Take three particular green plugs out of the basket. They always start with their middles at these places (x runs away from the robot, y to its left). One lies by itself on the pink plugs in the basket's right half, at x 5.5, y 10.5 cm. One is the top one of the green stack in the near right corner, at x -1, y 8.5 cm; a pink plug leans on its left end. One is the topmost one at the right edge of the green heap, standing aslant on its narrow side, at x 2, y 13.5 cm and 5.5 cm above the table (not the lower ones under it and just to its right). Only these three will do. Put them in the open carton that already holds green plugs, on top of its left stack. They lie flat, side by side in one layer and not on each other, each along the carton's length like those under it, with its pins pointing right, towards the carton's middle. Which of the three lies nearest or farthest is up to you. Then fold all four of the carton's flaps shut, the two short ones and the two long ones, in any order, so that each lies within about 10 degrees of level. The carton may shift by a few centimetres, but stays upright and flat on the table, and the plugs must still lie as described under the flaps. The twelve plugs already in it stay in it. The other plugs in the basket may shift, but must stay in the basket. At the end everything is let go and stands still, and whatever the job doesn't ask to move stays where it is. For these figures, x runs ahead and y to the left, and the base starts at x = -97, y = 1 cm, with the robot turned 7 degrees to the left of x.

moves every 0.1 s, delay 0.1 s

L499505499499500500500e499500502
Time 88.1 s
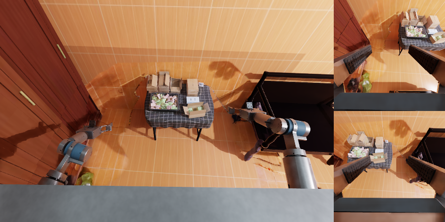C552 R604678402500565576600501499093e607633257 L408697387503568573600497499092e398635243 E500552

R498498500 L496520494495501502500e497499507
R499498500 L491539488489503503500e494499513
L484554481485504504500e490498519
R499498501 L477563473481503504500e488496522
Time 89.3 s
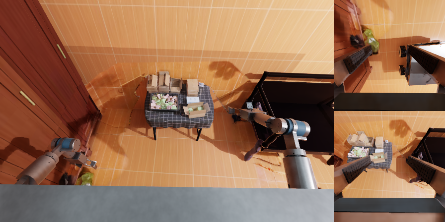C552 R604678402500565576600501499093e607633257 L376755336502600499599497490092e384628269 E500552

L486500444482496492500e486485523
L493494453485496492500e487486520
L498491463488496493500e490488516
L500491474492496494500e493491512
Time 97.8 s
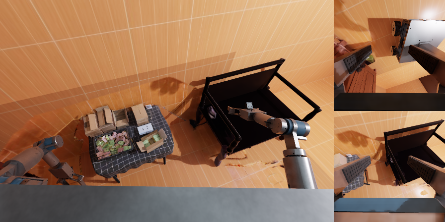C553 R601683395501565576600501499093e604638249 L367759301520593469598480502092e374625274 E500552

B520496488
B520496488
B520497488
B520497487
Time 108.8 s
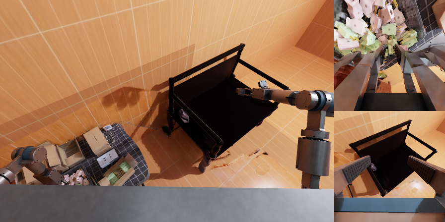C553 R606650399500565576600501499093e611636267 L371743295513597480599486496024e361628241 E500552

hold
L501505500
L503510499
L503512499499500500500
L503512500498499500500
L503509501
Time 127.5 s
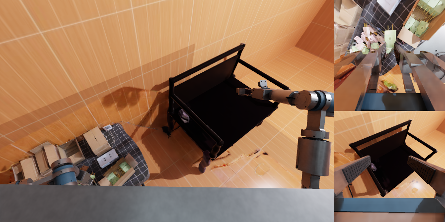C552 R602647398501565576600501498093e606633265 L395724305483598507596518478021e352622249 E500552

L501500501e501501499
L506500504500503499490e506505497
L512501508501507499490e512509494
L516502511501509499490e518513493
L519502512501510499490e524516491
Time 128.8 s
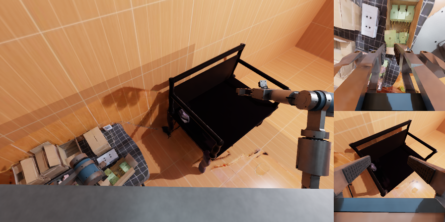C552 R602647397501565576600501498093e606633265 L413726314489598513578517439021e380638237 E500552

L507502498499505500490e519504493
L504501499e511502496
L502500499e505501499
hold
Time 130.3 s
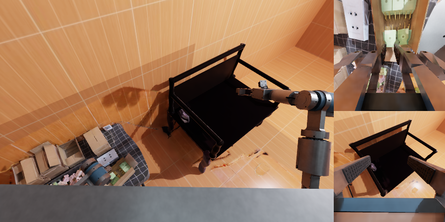C552 R602647397501565576600501498093e606633265 L413742314488599511572517433021e388639236 E500552

hold
L500504501
L501507501
L501508502
L501504501
L501502500
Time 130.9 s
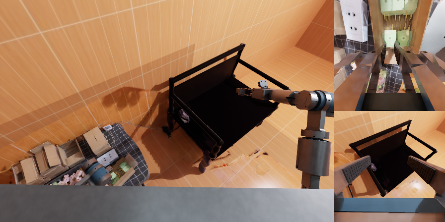C552 R602647397501565576600501498093e606633265 L414745315488599512572517433021e389639237 E500552

L500503500
L502502498
L504500496
L504500496
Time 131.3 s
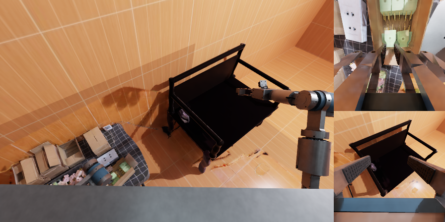C552 R602647397501565576600501498093e606633265 L415746315488599512573516433021e389640237 E500552

L503500497
L503500497
L503500497
L503499498
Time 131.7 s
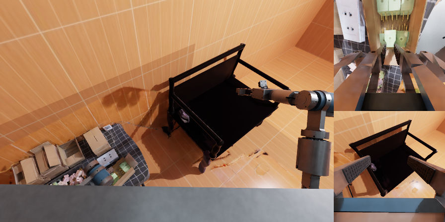C552 R602647397501565576600501498093e606633265 L416746313489599512573516433021e390640236 E500552

L503499498
L502500498500499500490
L502500497
L502500497
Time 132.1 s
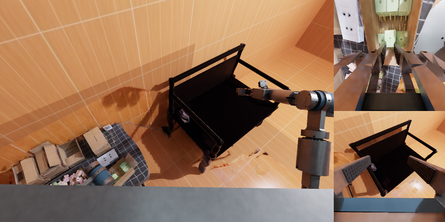C552 R602647397501565576600501498093e606633265 L417746313489599512573516434021e390640235 E500552

L502500498
L503500498
L503500497
L503499497
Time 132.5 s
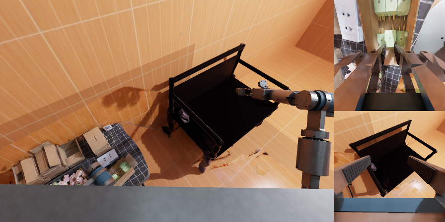C552 R602647397501565576600501498093e606633265 L418746312488599512573517434021e391640235 E500552

L502500497
hold
hold
hold
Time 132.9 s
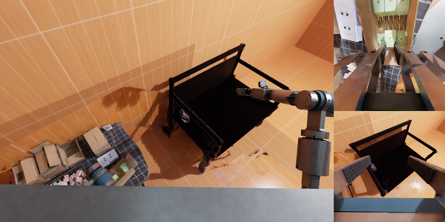C552 R602647397501565576600501498093e606633265 L418746311488599512573517434021e391640234 E500552

hold
L501499500500499500514
L501499500500499500506
L500500500500500500505
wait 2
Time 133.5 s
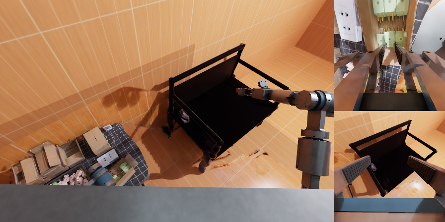C552 R602647397501565576600501498093e606633265 L419746311488599512573517434027e392640234 E500552

hold
L500489500
L500479500
L500467500500500500508
L500457500500500500508
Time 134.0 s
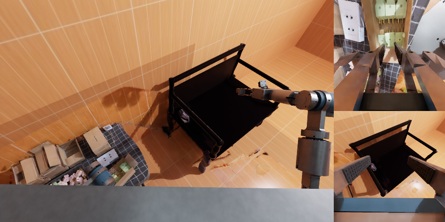C552 R602647397501565576600501498093e606633265 L420739311489599512574516434027e391640234 E500552

L500474500498519503506
L500495499496538505500
L500499500495542505500
L498500501495542505500
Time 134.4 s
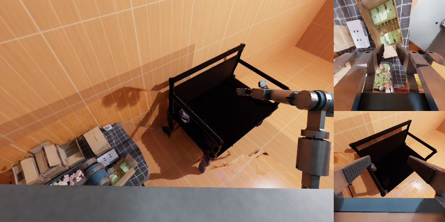C552 R602647398501565576600501498093e606633265 L420731310488599512544516411032e384639237 E500552

L498500501497524503500
L498499501499505501500
hold
hold
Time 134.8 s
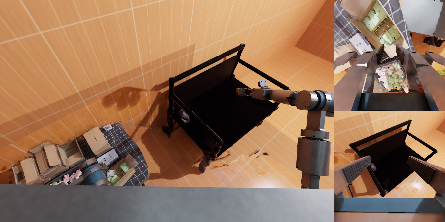C552 R602647398501565576600501498093e606633265 L419731311488599512516514402032e377636243 E500552

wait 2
L496502498e498499499
L486506494496502501500e495498500
L474510488492503501500e491496501
L463512485489503500500e485494501
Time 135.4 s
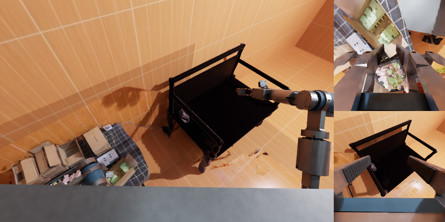C552 R602647397501565576600501498093e606633265 L416732309488599508513510401032e375636243 E500552

L455513481487504499500e481491501
L452510480487504496500e479490501
L451506481487504494500e477488500
L455501484488502492500e477487502
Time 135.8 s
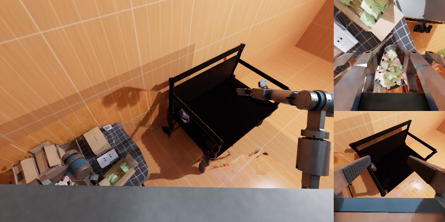C552 R602647398501565576600501498093e606633265 L396737301491599490505490401032e368632244 E500552

L459495489491501489500e477486501
L465489496495501487500e477485499
L471485503498501486500e479485500
L476482509501500486500e482486501
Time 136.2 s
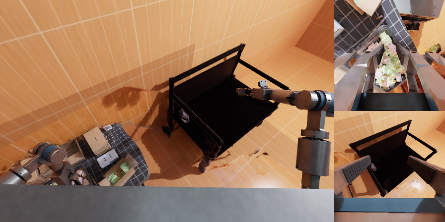C552 R602647398501565576600501498093e606633265 L380735298507597478498478402032e358627244 E500552

L481481513503499488500e484487500
L486482514504500490500e487489501
L490485513504500492500e491492501
L494491508503499495500e495495500
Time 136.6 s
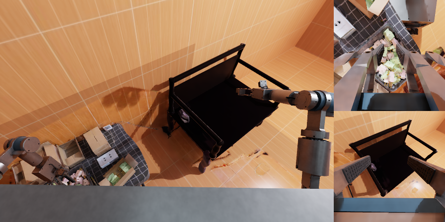C552 R602647398501565576600501498093e606633265 L373727303523596482494483402032e352622244 E500552

L498496503e498498500
hold
hold
hold
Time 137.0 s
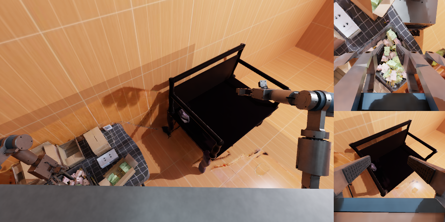C552 R602647398501565576600501498093e606633265 L372726305526595484494485401032e352621244 E500552

hold
L502512501e504503504
L506540502e514510510
L511558501501499500500e522515514
L511547500e518512510
L506520499e508505505
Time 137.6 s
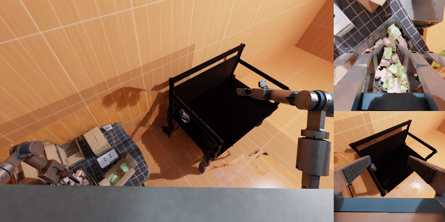C552 R602647398501565576600501498093e606633265 L374742304526595484495485401032e356624247 E500552

L502503501
hold
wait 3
L500501500499500501494
L501502501499500500494
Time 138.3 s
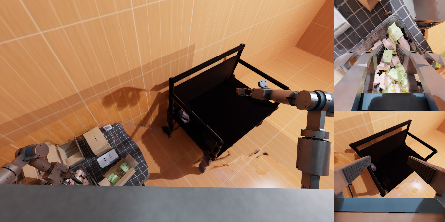C552 R602647398501565576600501498093e606633265 L375746304526595485495485401032e358626248 E500552

L501503501500500500495
L501503501
L501503501
L501503501
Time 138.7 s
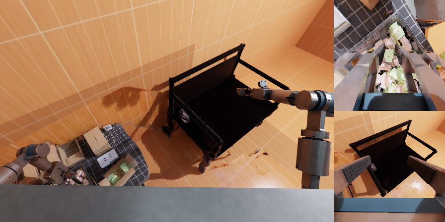C552 R602647398501565576600501498093e606633265 L375747305526595485495485401027e359626249 E500552

L501502501
L501502501499500499500
L502503501
L502503502
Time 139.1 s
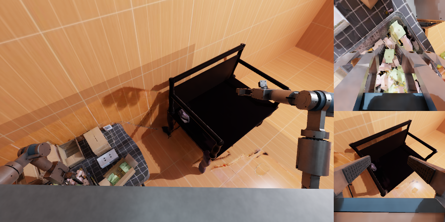C552 R602647398501565576600501498093e606633265 L375748305526595484495485401027e359626251 E500552

L502503501
L501503501
L501503501
L501503500
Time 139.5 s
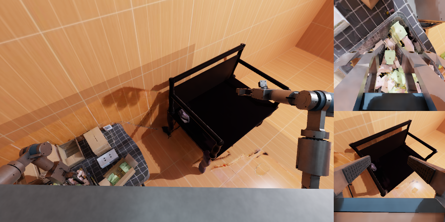C552 R602647398501565576600501498093e606633265 L376749305527595484495484401027e360626252 E500552

L501503500
hold
hold
hold
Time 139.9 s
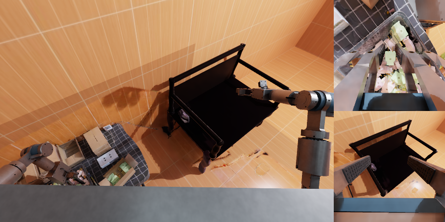C552 R602647398501565576600501498093e606633265 L376750306527595484496484401027e360626253 E500552

hold
L500500500500500500473
L500500500500500500473
L500500500500500500485
L500500500500500500487
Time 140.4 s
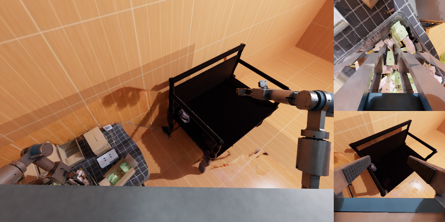C552 R602647398501565576600501498093e606633265 L376750306527595484495484401014e360627253 E500552

L500500500500500500487
L500499500500500500487
L501495499
L501491497
L501486499
L500482501
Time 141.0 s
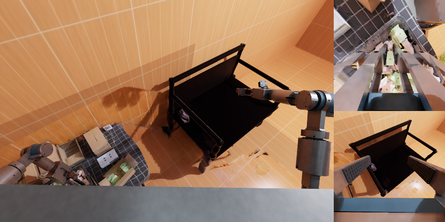C552 R602647398501565576600501498093e606633265 L378748305527595484495485401014e360626251 E500552

L500468501
L499455500
L512455506502501508490
L526460512505501516490
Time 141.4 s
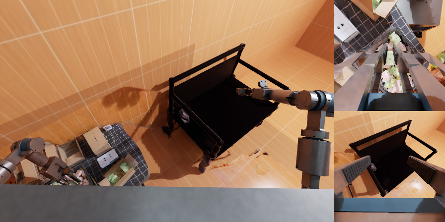C552 R602647398501565576600501498093e606633265 L378733307524596485496485401014e357625247 E500552

L533460514507503517490
L532459515507503518490
L518476510504488511490
L503494504501472504490
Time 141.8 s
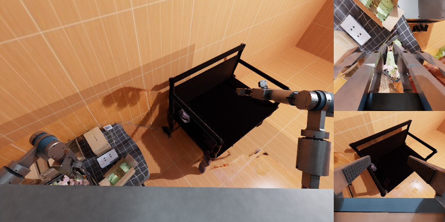C552 R602647397501565576600501498093e606633265 L391717312502600493501493400014e362629245 E500552

L499500499500467502490
L502500499500467502490
L501500499500482501490
hold
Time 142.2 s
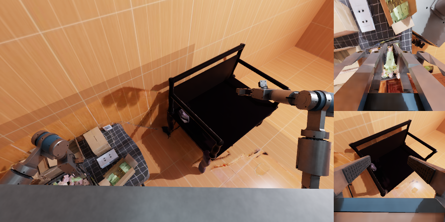C552 R602647397501565576600501498093e606633265 L391716313501600494544495410014e371633243 E500552

hold
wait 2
L503503501499499501490e503501503
L515512505499495501490e513504509
L530520512500490502490e524508515
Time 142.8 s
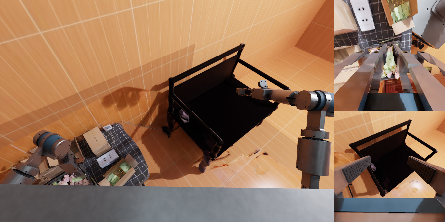C552 R602647397501565576600501498093e606633265 L392718313500600493547494412014e374634244 E500552

L544525518500488504490e534509521
L554525524501488505490e542508527
L560520528504489505490e545506527
L560513531506491505490e544502526
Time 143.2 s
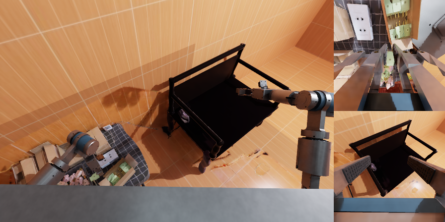C552 R602647397501565576600501498093e606633265 L411728320495600494563498423014e388638253 E500552

L555506531507493505490e540499525
L545501526506496504490e532497520
L528498517504498502490e519497512
L511498508e507499504
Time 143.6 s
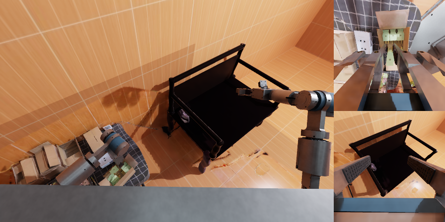C552 R602647397501565576600501498093e606633265 L432731330489599501570509429014e403638261 E500552

L502499502
hold
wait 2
L498510501499500499490e498499503
L492531502496499496490e495496511
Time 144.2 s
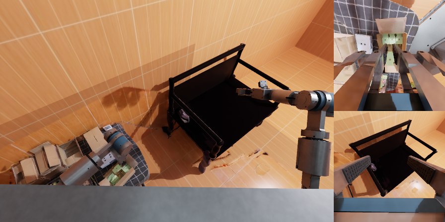C552 R602647397501565576600501498093e606633265 L434731331489599502570509429014e404637263 E500552

L487544502494498493490e493493517
L488535502495497494490e494494515
L495514502498498498490e498496509
L500501502
